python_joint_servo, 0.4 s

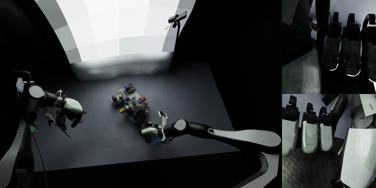R joints -34 -59 50 -112 28 -29, 357 -87 70, -2 -24 -97, 21 -95 23, 9, tips 51 91 63, 56 59 68, 21 75 0, 32 74 -16, 44 72 -32. L joints -4 -59 105 149 -91 -66, 373 337 194, -86 -5 -51, 40 -69 -60, 24, tips 37 -97 67, 39 -52 73, 15 -76 5, 31 -74 -7, 46 -73 -20. Camera 135 9 953, 45 -5 -89, -11 -99 0
right.servo_j([-0.592, -1.038, 0.869, -1.961, 0.484, -0.511])
right.gripper.move(0.009)
right.move_thumb(0.051, 0.091, 0.063)
right.move_index(0.056, 0.059, 0.068)
right.move_middle(0.021, 0.075, 0.000)
right.move_ring(0.032, 0.074, -0.016)
right.move_little(0.044, 0.072, -0.032)
left.servo_j([-0.076, -1.036, 1.832, 2.608, -1.595, -1.155])
left.gripper.move(0.024)
left.move_thumb(0.037, -0.097, 0.067)
left.move_index(0.039, -0.052, 0.073)
left.move_middle(0.015, -0.076, 0.005)
left.move_ring(0.031, -0.074, -0.007)
left.move_little(0.046, -0.073, -0.020)

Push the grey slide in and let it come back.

right.servo_j([-0.611, -1.035, 0.852, -1.950, 0.512, -0.499])
right.gripper.move(0.007)
left.gripper.move(0.030)
left.move_middle(0.016, -0.076, 0.005)
